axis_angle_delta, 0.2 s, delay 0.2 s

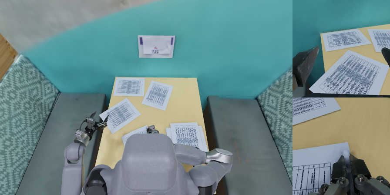R 413 25 34, 70 34 -63, 43 -90 0, 9. L 422 328 245, 94 -27 -22, -28 -96 -3, 88. Camera -83 -5 1198, 56 4 -83, 4 -100 -2

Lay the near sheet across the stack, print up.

right position: 0.3 0.3 1.2; rotation: 0.62 -0.78 0.07 1.1; gripper: 0.0
